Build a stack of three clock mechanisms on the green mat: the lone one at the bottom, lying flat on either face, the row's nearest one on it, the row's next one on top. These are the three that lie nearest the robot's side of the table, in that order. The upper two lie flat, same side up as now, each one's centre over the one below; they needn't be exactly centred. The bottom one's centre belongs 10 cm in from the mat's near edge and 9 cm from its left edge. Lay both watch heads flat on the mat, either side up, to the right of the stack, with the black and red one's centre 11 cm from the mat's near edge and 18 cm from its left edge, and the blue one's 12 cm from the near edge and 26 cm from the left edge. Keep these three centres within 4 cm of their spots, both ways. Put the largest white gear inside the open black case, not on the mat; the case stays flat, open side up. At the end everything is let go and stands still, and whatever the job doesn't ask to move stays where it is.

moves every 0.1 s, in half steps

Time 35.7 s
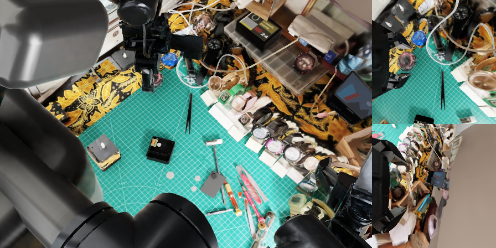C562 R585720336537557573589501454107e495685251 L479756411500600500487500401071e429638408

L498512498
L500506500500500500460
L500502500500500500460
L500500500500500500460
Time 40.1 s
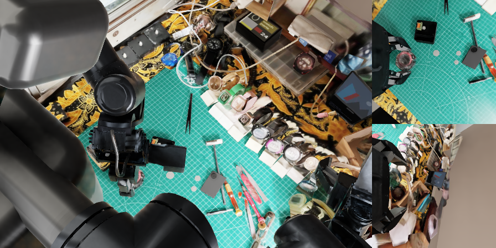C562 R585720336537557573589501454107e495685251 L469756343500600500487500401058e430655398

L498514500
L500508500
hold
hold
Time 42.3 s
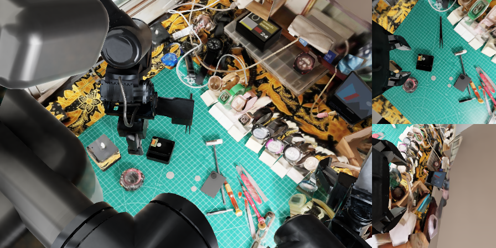C562 R585720336537557573589501454107e495685251 L474746365503600499486499401063e426642407

L517496560
L523496582503498496500
L516496552
L513496549
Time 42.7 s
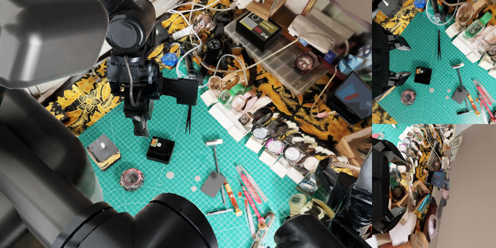C562 R585720336537557573589501454107e495685251 L477746376504600499487499401063e425639409

L517496560
L521496580503498496500
L512496551
L508498551
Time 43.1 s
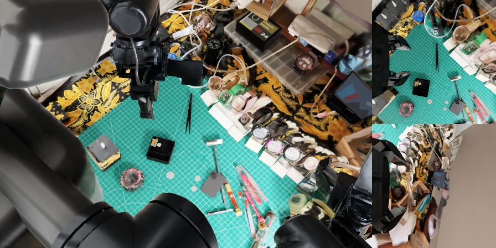C562 R585720336537557573589501454107e495685251 L480746387505600499487499401063e425636410

L514498562
L519496579500500498500
L513496547
L511500549
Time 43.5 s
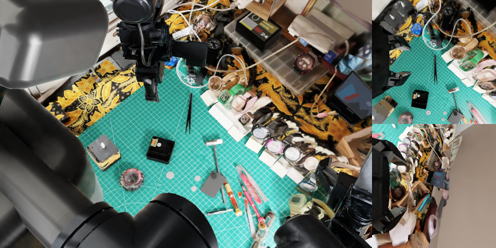C562 R585720336537557573589501454107e495685251 L483746398506600498487499401063e426634410

L515504560500500498500
L520502577
L511500549
L511502547
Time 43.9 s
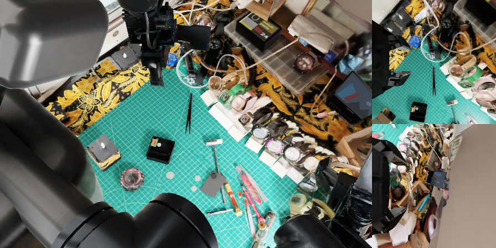C562 R585720336537557573589501454107e495685251 L485746409507600498487499401063e428633410

L514506552500500498500
L515506558
L509504547
L506502530
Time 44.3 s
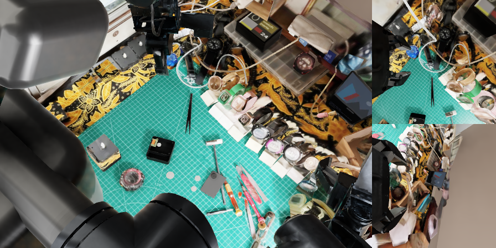C562 R585720336537557573589501454107e495685251 L488748419508600498487499401062e431633409

L505502525
L508502524
L506502524500500498500
L503504517
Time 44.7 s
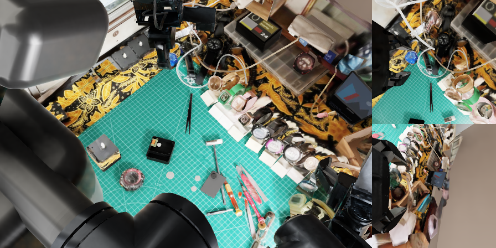C562 R585720336537557573589501454107e495685251 L489748423509600498487499401062e432633408

L501504515
L503504515
L503502515
L502502513
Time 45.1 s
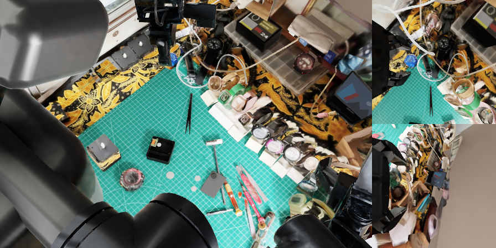C562 R585720336537557573589501454107e495685251 L490748425509600498487499401062e433634408

L500502508
hold
hold
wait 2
L500512500
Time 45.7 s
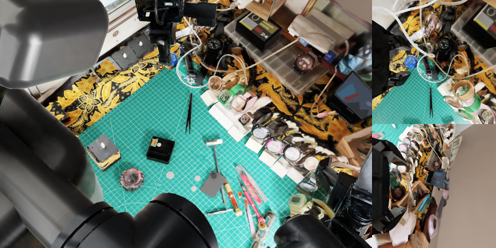C562 R585720336537557573589501454107e495685251 L490749427509600498487499401062e433634407

L500522500
L496526497
L496516497
L498512500
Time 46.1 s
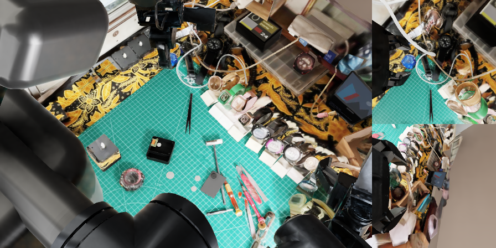C562 R585720336537557573589501454107e495685251 L490753426509600498487499401062e435637406

L502512500
L500514500
L500516500
L500516500
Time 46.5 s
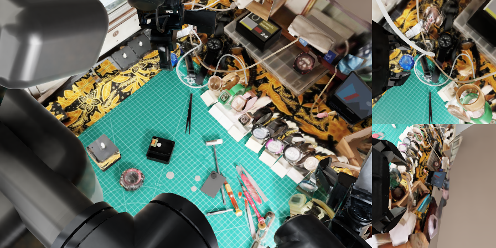C562 R585720336537557573589501454107e495685251 L490755426509600498487499401062e436639404

L500510500
L500504500500498500460
L500500500500498500460
L500500498500500500460
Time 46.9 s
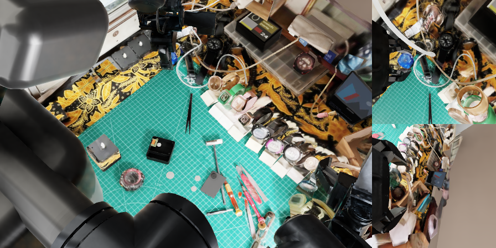C562 R585720336537557573589501454107e495685251 L490756427509600498487500401047e436640404

L500500498500500500460
L500500498500500498460
L500500498500500500460
hold
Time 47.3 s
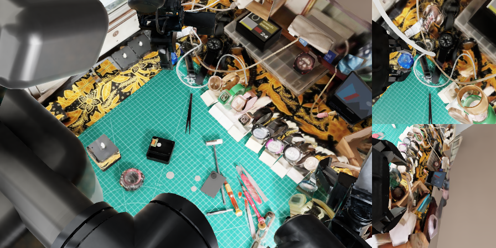C562 R585720336537557573589501454107e495685251 L490756426509600499487500401047e436640404

hold
hold
hold
L496474499
L494448497
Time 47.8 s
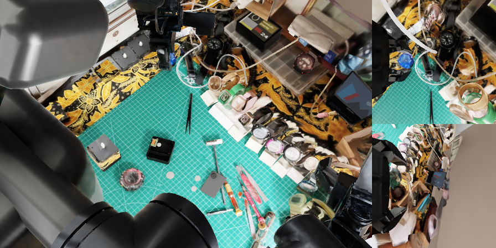C562 R585720336537557573589501454107e495685251 L488754425508600498487499401047e435638405

L501446476
L504458448
L501470431
L501478431
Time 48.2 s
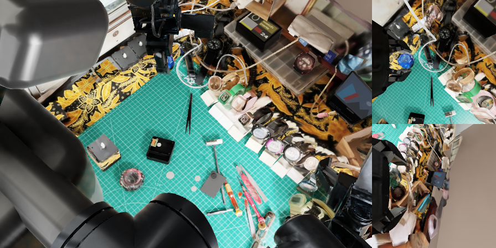C562 R585720336537557573589501454107e495685251 L488747416508600499488500401047e430633409

L502488427
L501492425
L501496453
L501498453
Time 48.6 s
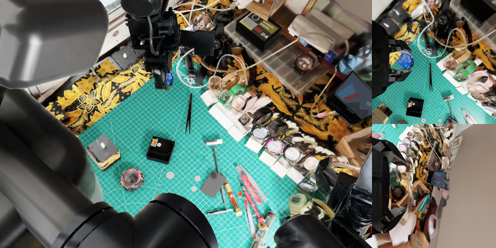C562 R585720336537557573589501454107e495685251 L488746404508600499487500401047e429633410

L499496441
L497498420
L501498453
L499498453
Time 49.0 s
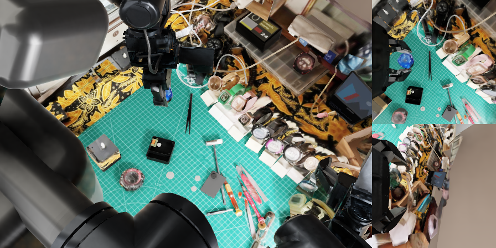C562 R585720336537557573589501454107e495685251 L487745393508600499488500401047e429635409

L499496441
L497498420
L501500451
L501500451
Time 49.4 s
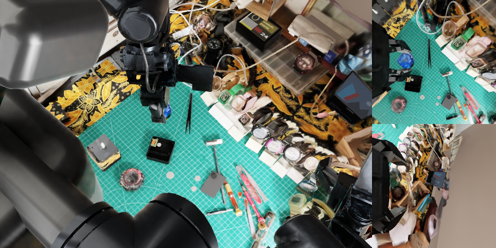C562 R585720336537557573589501454107e495685251 L486745382508600499488500401047e429638408

L502498439
L500498418
L499498451
L499500451
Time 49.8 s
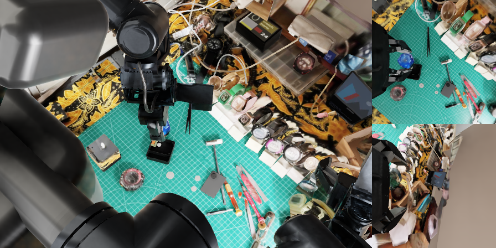C562 R585720336537557573589501454107e495685251 L486745370508600499487500401047e431641406

L499498441
L498500418
L499500451
L497500451
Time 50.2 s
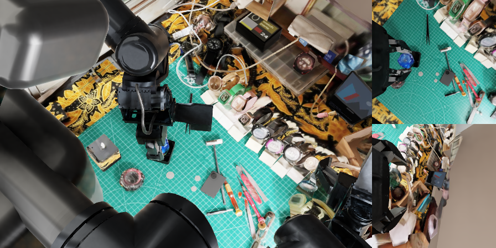C562 R585720336537557573589501454107e495685251 L485746359508600499487500401047e433645403

L499498441
L496500418
L498500449
L497502451
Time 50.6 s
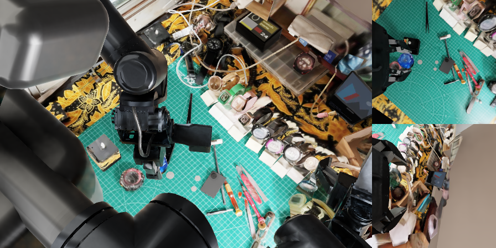C562 R585720336537557573589501454107e495685251 L485746348508600499487500401047e435649399

L499504441
L495506424
L495504452
L495514464
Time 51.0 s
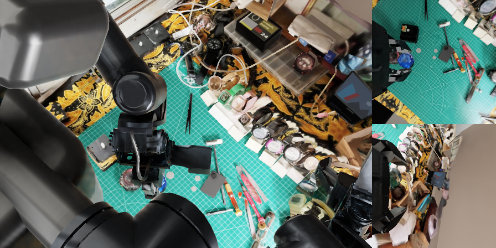C562 R585720336537557573589501454107e495685251 L484747337509600498487500401047e438654395

L498522467
L495524464
L497520473e494530476
L500516482e492528480
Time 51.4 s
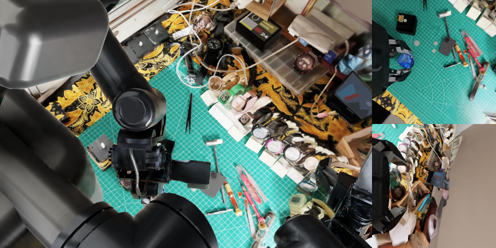C562 R585720336537557573589501454107e495685251 L483751331508600499487500401047e438658391

L501510484
L504510493
L502512498
L500514500
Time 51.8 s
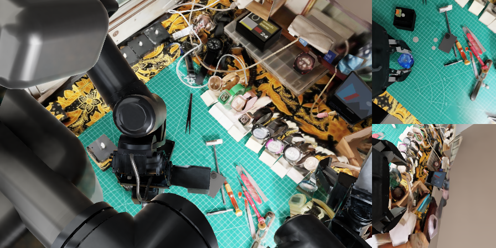C562 R585720336537557573589501454107e495685251 L484754330509600498487499401047e438660389

L500514500
L502514500e490516490
L502510498e487516491
L500504498
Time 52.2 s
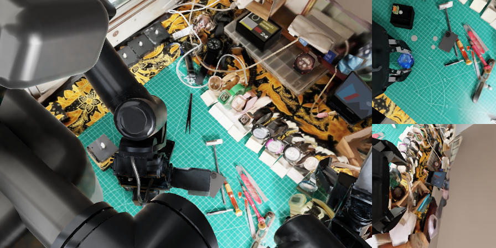C562 R585720336537557573589501454107e495685251 L484756330509600499487500401047e437662387

hold
hold
hold
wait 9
L498502500500500500519
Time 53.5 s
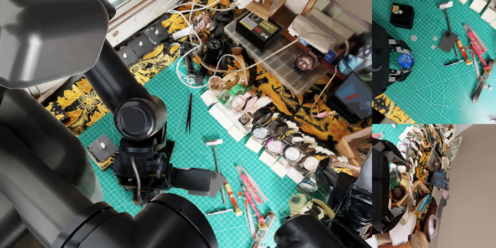C562 R585720336537557573589501454107e495685251 L484756330509600498487500401048e437662387

L498502500500500500519
L498502500500500500517
L502500502500500498505
hold
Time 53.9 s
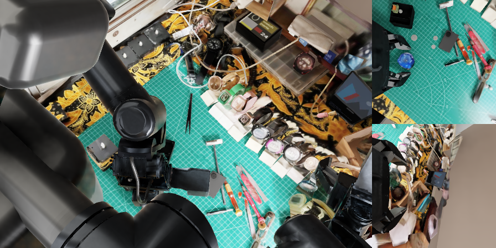C562 R585720336537557573589501454107e495685251 L484756330509600498487500401065e436663387

hold
hold
L500482500500502500500
L500466500500506500500
L505464505502520502500
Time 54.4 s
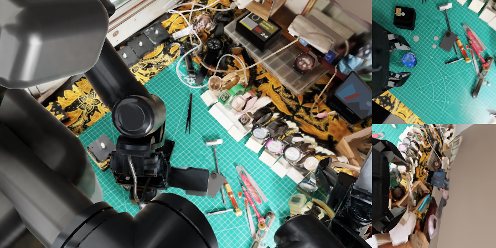C562 R585720336537557573589501454107e495685251 L483753329509600498485499401065e436662388

L510470510504530503500
L515478519504534501490
L513484525504534501490e526476501
L516490534504534503482e524478501
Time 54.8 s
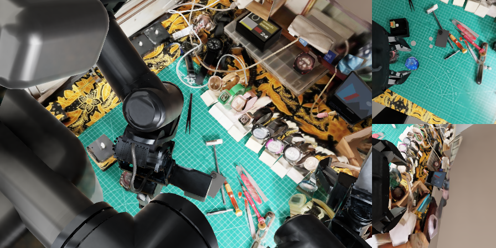C562 R585720336537557573589501454107e495685251 L484749333505600498459500409055e443655389

L520492532502534502487
L524496541504532501492
L521500541504532501500
L513500527504520501500
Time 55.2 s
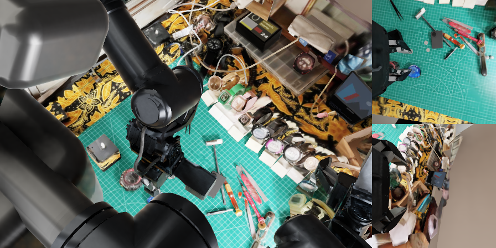C562 R585720336537557573589501454107e495685251 L487749339503600498440500420045e448650389

L510500522504518501500
L510502522504520503500e509492498
L510500524504520503500e506494499
L508500510500512500500
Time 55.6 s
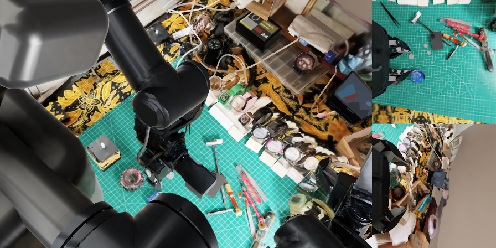C562 R585720336537557573589501454107e495685251 L489750343501600499430500429045e450648389

L506500509500512500500
L506502511502514500500
L509502514502516500500
L508502514502516500500
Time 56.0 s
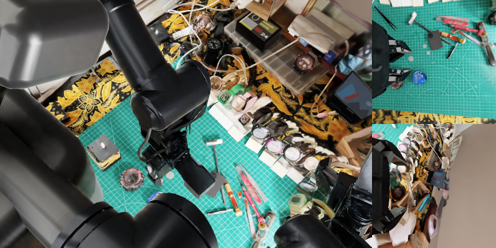C562 R585720336537557573589501454107e495685251 L490750345500600498424499435045e452645389

L506500513502512500500e498502502
L503498507e494510501
hold
hold
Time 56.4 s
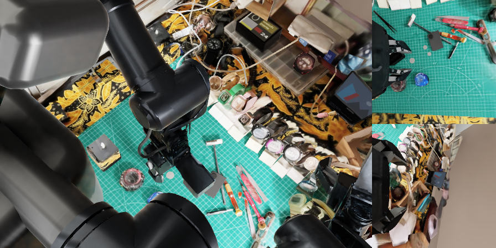C562 R585720336537557573589501454107e495685251 L490750347500600499421500439045e452646389

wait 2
L502508500
L502518500
L500520500
L498512500
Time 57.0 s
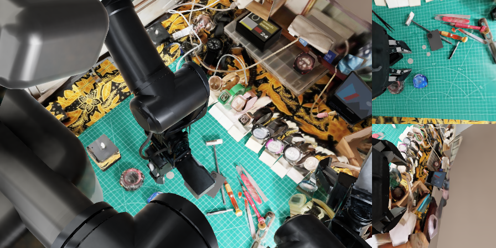C562 R585720336537557573589501454107e495685251 L491753347500600499421500439045e451647388

L500512500e489522496
L500514500e487526493
L497516495
L500514498
